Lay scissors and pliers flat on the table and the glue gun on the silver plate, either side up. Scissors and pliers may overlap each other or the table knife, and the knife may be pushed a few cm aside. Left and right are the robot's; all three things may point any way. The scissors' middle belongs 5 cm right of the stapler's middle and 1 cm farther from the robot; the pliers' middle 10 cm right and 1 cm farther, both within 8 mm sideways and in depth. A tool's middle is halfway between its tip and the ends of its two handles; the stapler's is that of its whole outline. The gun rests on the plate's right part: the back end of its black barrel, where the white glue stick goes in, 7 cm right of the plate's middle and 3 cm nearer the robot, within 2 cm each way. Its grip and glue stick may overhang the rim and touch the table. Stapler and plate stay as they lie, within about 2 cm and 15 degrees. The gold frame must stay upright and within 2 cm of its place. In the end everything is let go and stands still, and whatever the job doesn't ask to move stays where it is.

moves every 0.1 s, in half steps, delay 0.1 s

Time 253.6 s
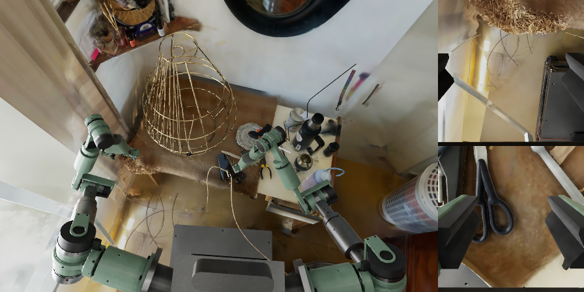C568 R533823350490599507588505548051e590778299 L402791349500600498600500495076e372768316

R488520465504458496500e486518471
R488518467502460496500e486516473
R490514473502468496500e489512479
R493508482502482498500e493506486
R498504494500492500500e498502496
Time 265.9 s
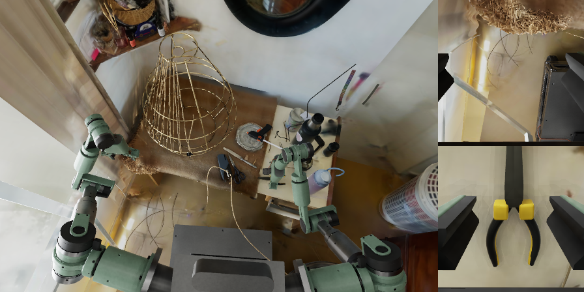C568 R566830339502600502506498600053e593789282 L402791349500600498600500495076e372768316

R500516500e522502505
R502512500
R500506500498500500460
R500502500498500500460
R500500500500500500460
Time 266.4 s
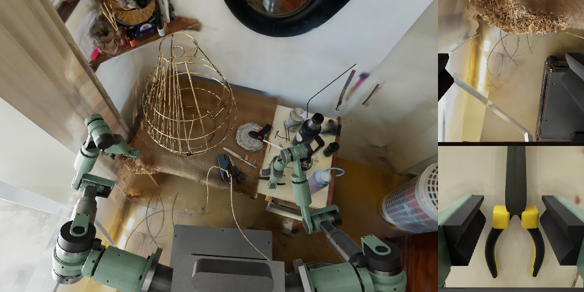C568 R566833339502600501506499600038e596790282 L402791349500600498600500495076e372768316

R500500500500500500468
R500500500500500500468
R500500500500500500468
R498488500
R496476502
R486466507
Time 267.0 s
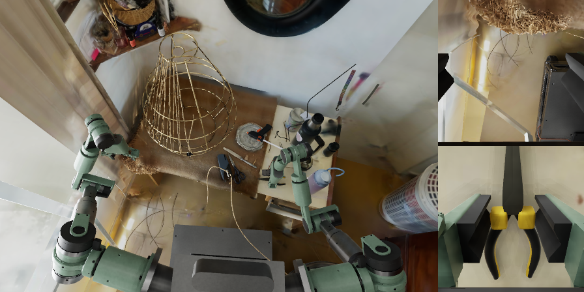C568 R566832338502600500506500600033e596790282 L402791349500600498600500495076e372768316

R481460509
R486474507e499488522
R496492502e509496512
hold
hold
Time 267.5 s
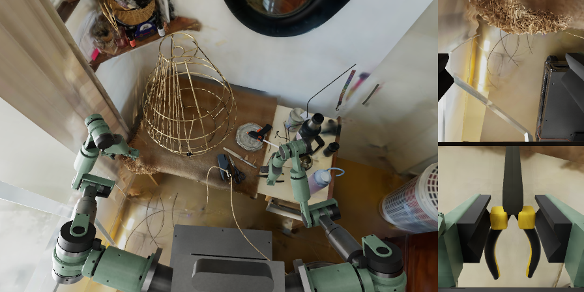C568 R563826340502600501506499600033e594787287 L402791349500600498600500495076e372768316

hold
R496500502e498498502
R488500507500508500490e494496506
R477500515500516500490e489490515
R465498522500522500490e483484521
R457498525500528500490e479480525
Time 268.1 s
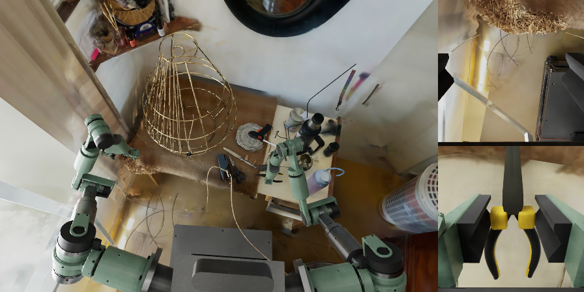C568 R560826342503600500516500599033e593785289 L402791349500600498600500495076e372768316

R452498527500532500490e478476527
R448498529500534500490e476472529
R448496529500536500490e474470532
R450496529500536498490e472468530
R454496527502536498490e474468528
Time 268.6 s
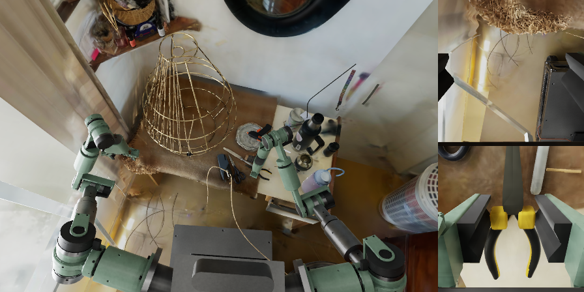C568 R548826349503600498547500588033e587779297 L402791349500600498600500495076e372768316

R457496523502534498490e475470526
R463496520502530498490e477472523
R469496516502524498490e481476519
R479498513500518498490e487480515
R488498509500510500490e490488509
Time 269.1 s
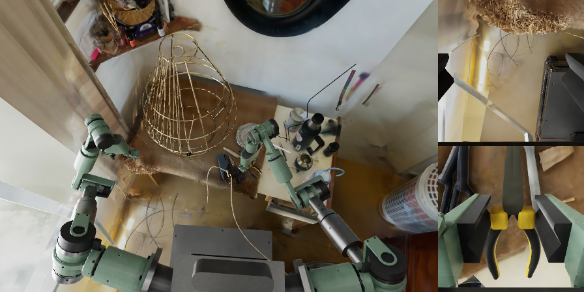C568 R538826354505600498570498571033e581772302 L402791349500600498600500495076e372768316

R496498504e496496502
hold
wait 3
R496508500
R494518502
R494522502
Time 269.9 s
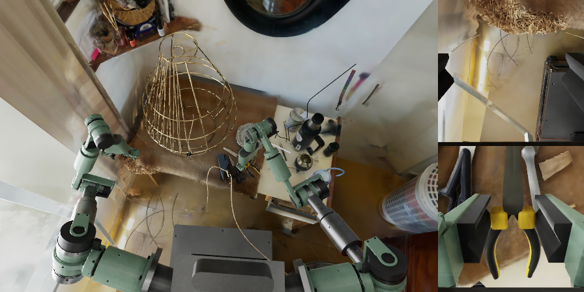C568 R536826355504600499572498569033e580771303 L402791349500600498600500495076e372768316

R494524500
R496520500
R500516500
R500508500500502498514e508498508
R500502500500500498514e508496508
